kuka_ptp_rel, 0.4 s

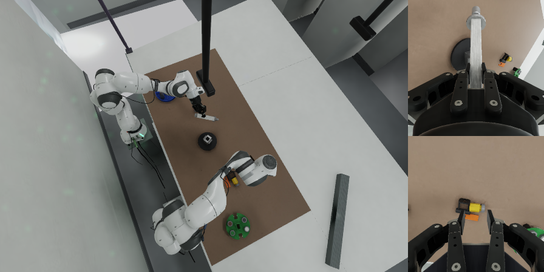R joints 2 9 6 -94 -1 105 1, 612 -322 253, 0 1 -100, 14 -99 -1, 40. L joints -7 -10 -8 -132 -53 128 -5, 505 179 198, 11 -66 -75, 40 -66 64, 21. Camera 273 -331 1453, 13 28 -95, 91 -42 0

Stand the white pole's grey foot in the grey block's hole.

R: GRIP(39.6)
L: PTP_REL {A1 -0.69, A2 -0.57, A3 -2.50, A4 1.82, A5 0.61, A6 -1.02, A7 -20.71}
L: GRIP(0.0)
